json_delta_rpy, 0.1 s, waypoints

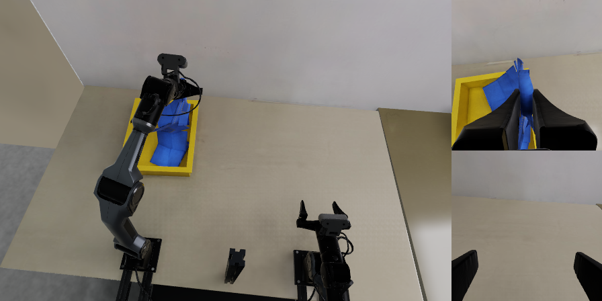R 176 -288 171, 96 5 -28, 5 -100 1, 100. L 458 197 375, 73 -3 -69, -5 -100 0, 12. Camera -139 12 1032, 50 3 -87, 9 -100 2

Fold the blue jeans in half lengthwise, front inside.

{"left": {"position": {"x": -17.1, "y": -15.3, "z": 49.2}, "rotation": {"roll": -0.3, "pitch": -6.2, "yaw": -2.3}, "grip": 0.00}}
